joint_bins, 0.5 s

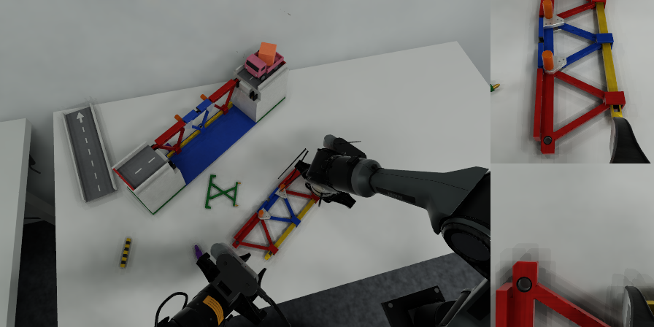R joints 29 110 -58 -26 43 104, 320 -196 17, 17 -25 -95, -83 -56 0, 17. L joints -57 80 -21 0 -18 1, 181 17 100, 41 -67 -62, -85 -52 0, 33. Camera 98 54 740, 41 -11 -90, -26 -97 0

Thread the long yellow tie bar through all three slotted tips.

132 127 128 131 130 131 8 127 128 129 125 126 129 84
